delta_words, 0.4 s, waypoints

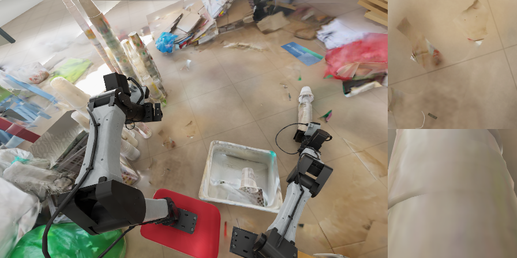R 521 922 451, 29 52 80, 94 1 -34, 66. L -268 483 361, 1 89 46, 100 -1 -1, 98. Camera 948, -15 86 50, 99 17 0

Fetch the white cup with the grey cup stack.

R left 1 down 1 near 3 tipnear 1 open 11 L right 0 tipaway 0 open 1
